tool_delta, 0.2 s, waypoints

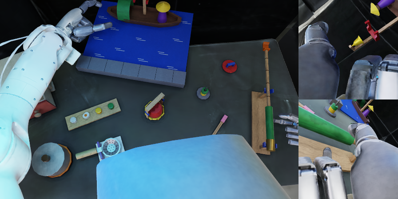R 452 717 201, -94 -2 33, 3 -100 3, 48, tips -47 -67 201, -43 -123 200, -20 -77 98, -1 -80 91, 17 -86 81. L -154 564 506, 86 41 29, -40 21 89, 95, tips -62 47 198, -65 158 196, -20 75 101, 0 78 94, 18 84 83. Camera 791, 0 93 36, 100 0 0

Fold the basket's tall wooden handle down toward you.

R501504493499500500503t500500500i500500500 L500500500500500500500
